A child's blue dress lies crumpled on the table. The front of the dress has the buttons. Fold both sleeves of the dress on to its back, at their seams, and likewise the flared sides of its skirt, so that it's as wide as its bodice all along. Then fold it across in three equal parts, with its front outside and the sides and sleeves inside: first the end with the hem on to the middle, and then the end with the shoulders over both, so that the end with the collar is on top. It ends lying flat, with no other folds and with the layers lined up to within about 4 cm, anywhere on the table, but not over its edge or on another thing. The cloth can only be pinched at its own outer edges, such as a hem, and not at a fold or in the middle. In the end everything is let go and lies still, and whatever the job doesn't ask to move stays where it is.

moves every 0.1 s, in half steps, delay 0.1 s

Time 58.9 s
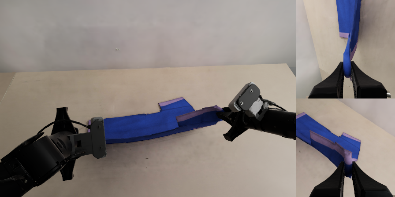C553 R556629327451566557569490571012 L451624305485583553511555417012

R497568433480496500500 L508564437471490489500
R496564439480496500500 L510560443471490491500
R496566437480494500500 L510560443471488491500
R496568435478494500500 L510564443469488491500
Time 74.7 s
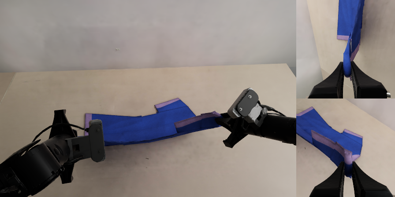C553 R555631323450568553567492573012 L451623303486582556512557419012

R506550458486502501500 L508570442466488495500
R505556452484502498500 L508574440462488494500
R504550456486500499500 L506570444466490497500
R505552454486500499500 L506572442464488496500
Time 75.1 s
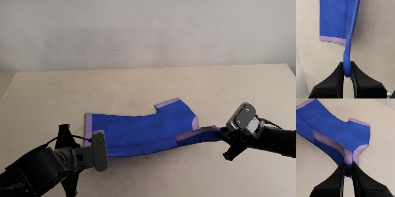C553 R555640316450573547568499573012 L452633295488590541518543412012

R507556452484500498500 L504576438462486496500
R506552458486502499500 L504570444466488497500
R504558462480500500500 L505574448462492500500
R502568464472498499500 L509580453459494506500
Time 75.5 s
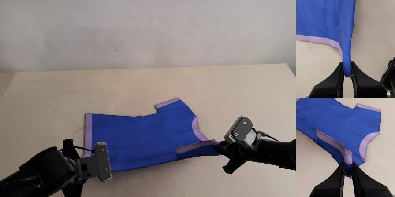C553 R556649308450577540568506573012 L452643287487596524525527407012

R503554474476498500500 L510562465467498505500
R501562474472496499500 L510564463467500507500
R501572470466494499500 L510572461461502510500
R502558476472496499500 L505560466469502509500
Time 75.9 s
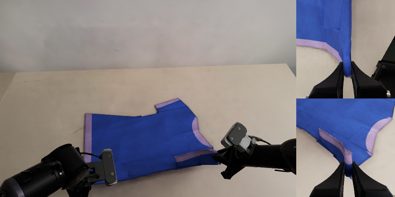C553 R556658304450582527567517572012 L453653282483598506526511404012

R499544492474496501500 L502536500477510508500
R495536508472498503500 L501518532483518508500
R494532516473496505500 L501510550485524507500
R495526514477498506500 L501508552489524505500
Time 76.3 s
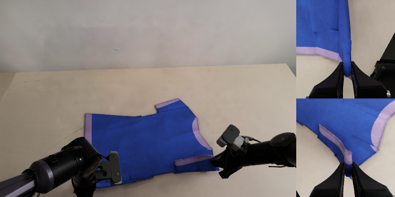C553 R556666304449585514566528570012 L454659284478598496521500402012

R495520508481496504500 L494506544493520505500
R496512502488496503500 L493506525493514505500
R496512498490498503500 L494510518492508503500
R496512496490498503500 L497514514490506503500
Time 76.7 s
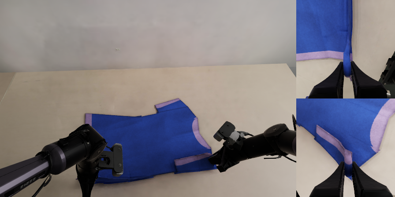C553 R556669306448585506565535568012 L454660291477597495512498401012

R496512496490498503500 L497514514490504503500
R496510496490498503500 L497514512490504503500
R496510496490498503500 L497514510490502501500
R497512494490498503500 L497514508490502501500
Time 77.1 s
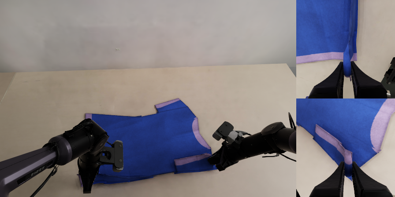C553 R556671306447585503564538566012 L454662295476597493510495401012

R497512494490498503500 L499514508490502501500
R497508494492498503500 L500510504490502501500
R497504494494498503500 L500508498492502501500
R497502494 L501506492494502501500
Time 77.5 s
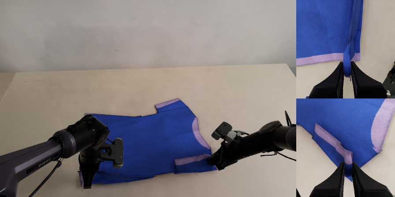C553 R555672306447585499564541565012 L453663297475596491510493401012

R499500494 L501504490494500501500
R498500496 L501504490494500501500
R498500496 L501504490494500501500
R499500494 L501504490494500501500
R499500494 L501504490494500501500
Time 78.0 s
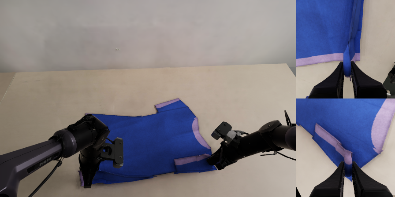C553 R555672307446584499564541565012 L453663297475596490509492401012

R499500494 L501502492
R499500494 L501502494
R499502494 L500500496
R499500494
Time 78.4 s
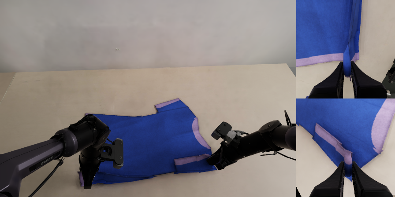C553 R555672306446584499563541565012 L453664297474596488510491401012

R498500496
R498500496
hold
hold
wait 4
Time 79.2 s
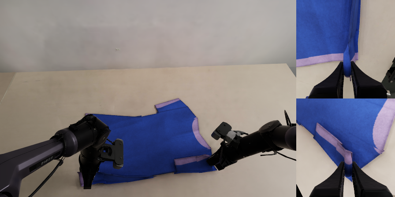C553 R555672306446584498563542565012 L453664296474596488510490401012

hold
hold
hold
R502500500500500500527 L499508506500500500526
R500498500500500500527 L499514512500500500526
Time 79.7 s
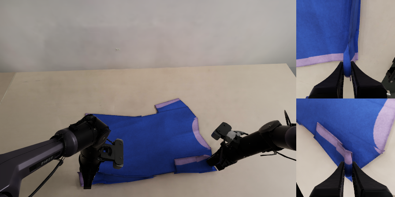C553 R555672306446584497563543565017 L453664296474596488510490401018

R500496500500500500515 L500518520500500500514
R500496500 L501520528
R500496502 L500528538
R500496502 L499534546
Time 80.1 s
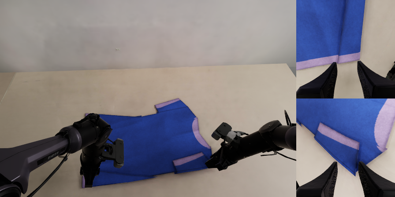C553 R555672305446584497563543564038 L453666298473595485510488401037

R500472502 L497500548513502495500
R500448502 L497462546519502494500
R497426508504498498500 L496424544523502492500
R497416512506496497500 L494402542525502492500
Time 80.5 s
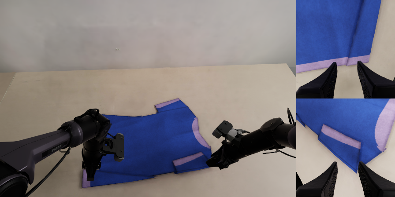C553 R555668306446584496563543565038 L453666304476597489510492401037

R482438534513484491500 L489430547519504494500
R470464555520472486500 L486464555513506495500
R463484571524466484500 L484488561509506495500
R460494576522464482500 L486498563507508495500
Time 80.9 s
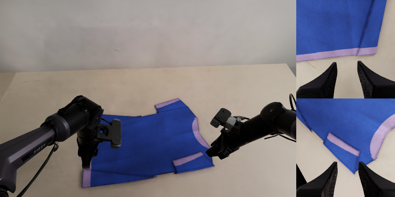C553 R552658312450587497558536574038 L453656311481598499508500400037

R462500581524466480500 L487502565507508495500
R464498583526466480500 L491502567509508493500
R463498585526466480500 L493502570509506491500
R461496585528466483500 L493500570509506491500
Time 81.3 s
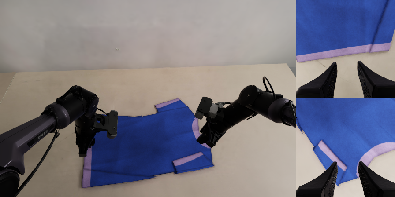C553 R546658324460592497543521588038 L450656320483599500504501400037

R461496585528466483500 L493500570509506491500
R460496582526464482500 L493500570509506491500
R459496584526462482500 L495502570509506491500
R460494582526460482500 L495502570509506491500
